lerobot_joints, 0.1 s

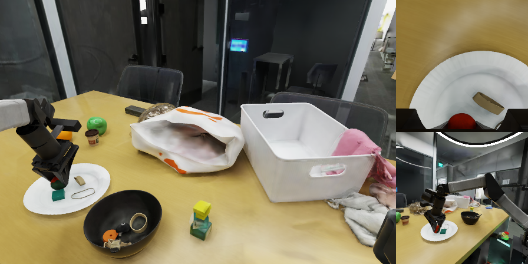R joints 33 143 128 -56 9 21, 444 278 29, 36 5 -93, 18 -98 2, 35. Camera 90 -300 483, 83 32 -46, 37 -93 1
{"j1.pos": 33.2, "j2.pos": 143.0, "j3.pos": 128.4, "j4.pos": -56.3, "j5.pos": 8.8, "j6.pos": 21.1, "grip.pos": 48}

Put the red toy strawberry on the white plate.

{"j1.pos": 33.1, "j2.pos": 142.7, "j3.pos": 127.9, "j4.pos": -55.1, "j5.pos": 8.2, "j6.pos": 21.2, "grip.pos": 0}
